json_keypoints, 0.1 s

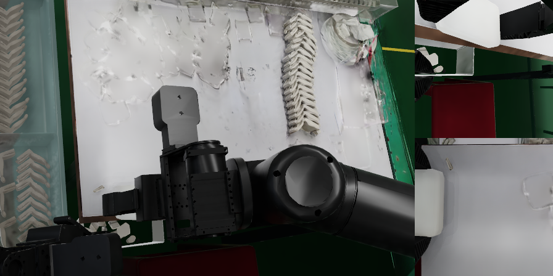R 246 -231 18, 8 1 -100, 0 -100 -1, 72. L 191 -201 -41, 7 -77 -64, -100 -1 -9, 2. Camera 156 -3 697, 24 -45 -86, -13 -89 43
{"right": {"points": [235.9, -231.5, 137.5, 245.8, -184.7, 18.3, 246.0, -276.8, 17.7]}, "left": {"points": [183.1, -109.5, 35.4, 180.0, -201.5, -42.4, 201.9, -201.2, -40.5]}}

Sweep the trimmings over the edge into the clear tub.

{"right": {"points": [236.4, -230.9, 142.6, 246.6, -203.9, 23.2, 246.9, -256.4, 22.9]}, "left": {"points": [183.2, -109.4, 35.3, 181.0, -201.4, -42.4, 201.0, -201.1, -40.7]}}
